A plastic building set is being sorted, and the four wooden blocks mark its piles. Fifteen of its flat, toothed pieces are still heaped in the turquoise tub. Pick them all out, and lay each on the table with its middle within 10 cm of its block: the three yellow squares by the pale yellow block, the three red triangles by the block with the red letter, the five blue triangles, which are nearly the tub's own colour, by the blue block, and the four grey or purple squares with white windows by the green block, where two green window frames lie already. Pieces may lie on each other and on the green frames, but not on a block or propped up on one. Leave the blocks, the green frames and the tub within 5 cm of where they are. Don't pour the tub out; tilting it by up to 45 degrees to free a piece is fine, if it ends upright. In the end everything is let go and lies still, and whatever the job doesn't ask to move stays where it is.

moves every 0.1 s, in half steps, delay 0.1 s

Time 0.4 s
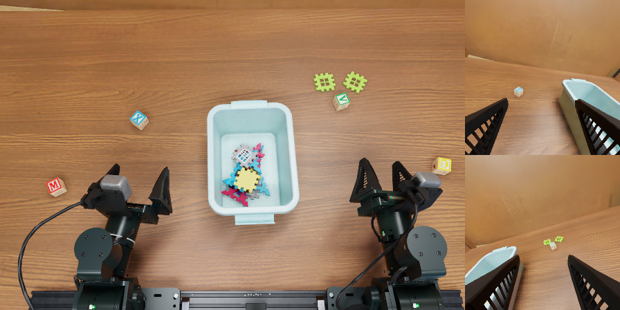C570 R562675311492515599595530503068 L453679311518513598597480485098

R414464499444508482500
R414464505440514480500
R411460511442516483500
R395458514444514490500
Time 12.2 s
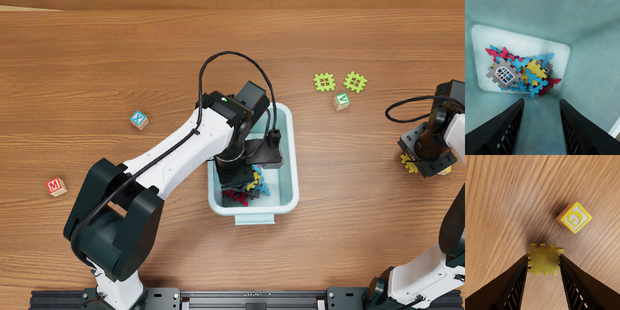C570 R601716325514599508549500413044 L499704313513599489518487403051

R493540487496496507500 L506524500500508503500
R495530489496496507500 L503520497499506501500
R495526489496498507500 L503516494
R495526489496498507500 L502516493
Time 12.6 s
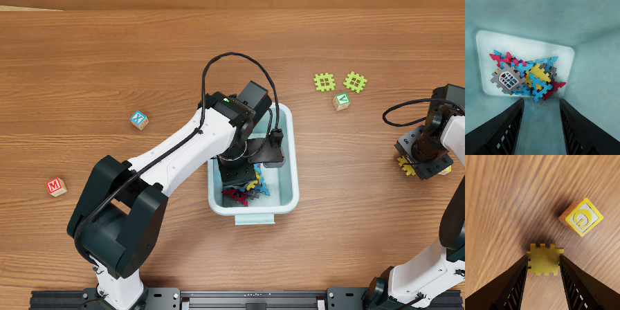C570 R601719325514599507550500413044 L500706314513599491517489402051

R495526489496498507500 L502516493
R495526489496498507500 L502516493
R495520491497498506500 L500514494
R496510496 L502508496
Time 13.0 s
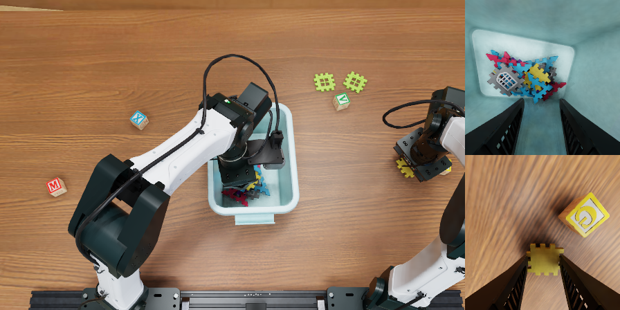C570 R600721324512599506550499413044 L500707313512599490516488402051

R497504500
hold
hold
hold
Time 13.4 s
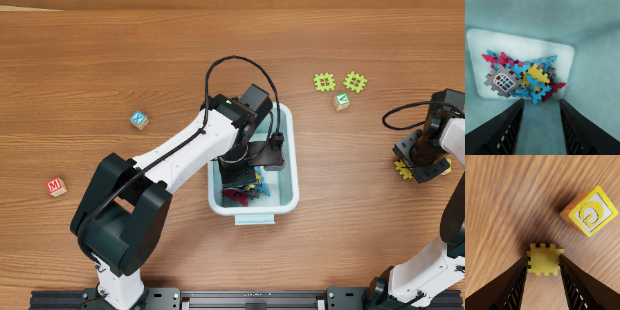C570 R600722324511599506551500414044 L500708313512599489515488402051

R501500499499500499516 L507506507497492503500
R501500499499500499516 L512512513491482505500
R501500499499500499509 L507528507491484505500
L503534503496486504500
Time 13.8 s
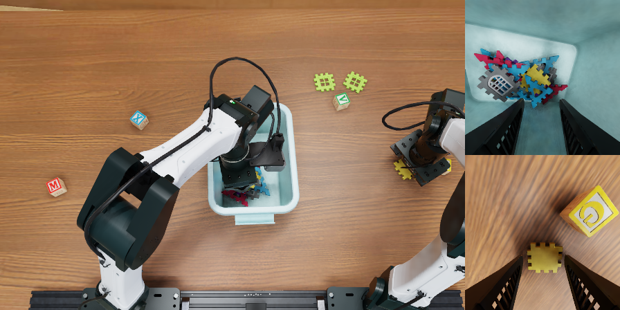C570 R600722324511599506551500414059 L500712313509599485518484403051

L500530497497490503500
L497530494497492503500
L499524496497494503500
L499514499499494501500
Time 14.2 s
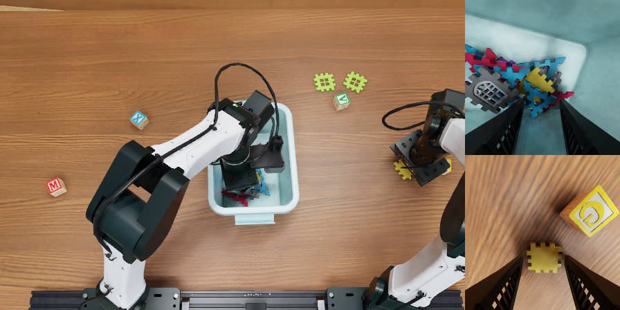C570 R600722323511599506551500414059 L500717313509598485520483403051

L500506500500494500500
L500502500500494500500
L500500500499494501500
L500500500499494501500
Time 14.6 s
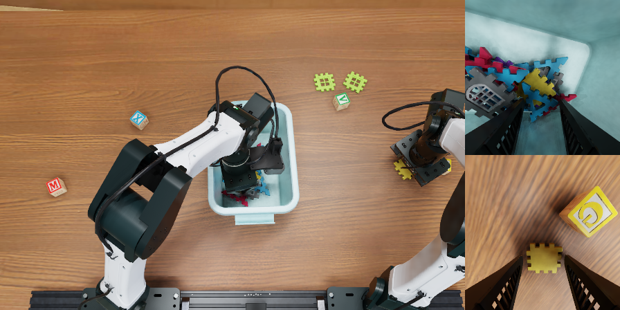C570 R600722323511599506551499414059 L500718313509598485520484403051

L500500500500494500500
hold
R503484511503500500500 L500498500500496500485
R507470521507500499500 L500498500500498500485
